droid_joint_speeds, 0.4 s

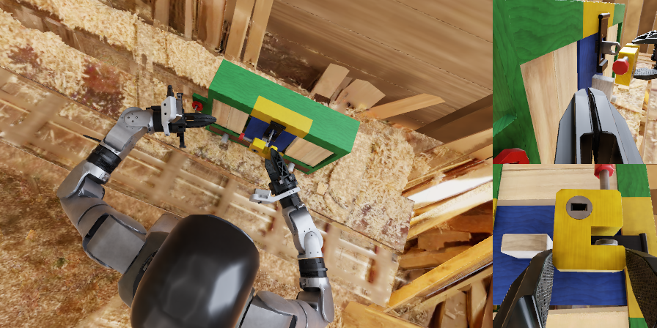R joints -23 -44 30 -6 -46 -19 -7, 317 -32 182, 64 77 0, 1 0 100, 50. L joints -14 50 -4 4 -48 -3 -53, 314 133 206, 55 -83 1, -83 -55 -1, 0. Camera 71 32 857, 28 -3 -96, 46 -87 16

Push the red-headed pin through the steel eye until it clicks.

[-0.14, -0.04, 0.01, 0.10, 0.02, -0.11, 0.01, 0.91, -0.09, -0.06, -0.09, -0.06, 0.06, 0.07, 0.14, 1.00]
